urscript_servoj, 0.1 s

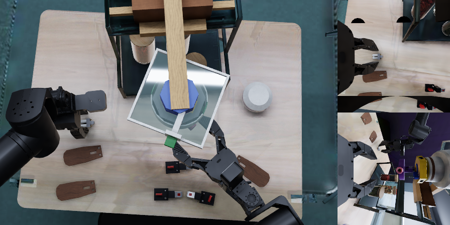R joints 19 -17 29 -90 -1 -18 13, 351 26 120, 68 70 -21, 72 -70 0, 79. L joints -23 57 -51 -99 -14 40 -60, 365 309 29, 3 -8 -100, -99 -14 -2, 44. Camera 167 53 1206, 20 1 -98, 6 -100 0
servoj([0.3274, -0.2940, 0.5033, -1.5645, -0.0260, -0.3190, 0.2349]) # right
rq_move(67) # right
servoj([-0.3957, 0.9894, -0.8872, -1.7335, -0.2464, 0.7013, -1.0463]) # left
rq_move(150) # left

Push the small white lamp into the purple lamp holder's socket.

rq_move(65) # right
servoj([-0.3937, 0.9785, -0.8940, -1.7108, -0.2523, 0.6800, -1.0369]) # left
rq_move(153) # left
